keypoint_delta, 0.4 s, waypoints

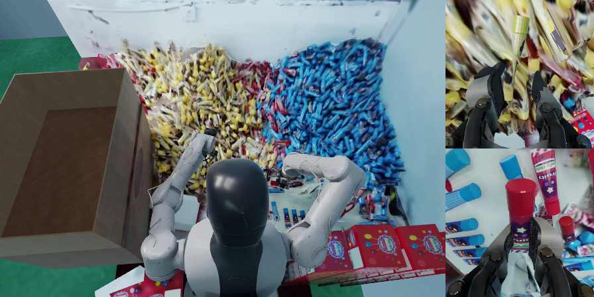R 301 1307 560, -10 100 1, 22 1 97, 18. L -85 1246 722, 8 95 29, 96 0 -27, 30. Camera 1410, -1 85 52, 100 1 0

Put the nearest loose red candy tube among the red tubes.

R432491620499500528501500489 L500500500504500499496500501
